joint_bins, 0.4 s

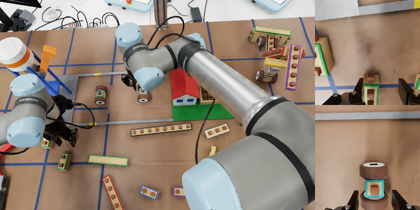R joints 117 -47 70 -114 -90 25, 612 86 75, 0 0 -100, 3 -100 0, 48. L joints -74 -96 -125 -64 96 19, 379 374 64, -29 3 -96, -7 -100 -1, 51. Camera 192 -19 828, 41 5 -91, 0 -100 -5

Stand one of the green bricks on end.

128 128 128 128 128 128 141 129 125 132 118 131 128 150
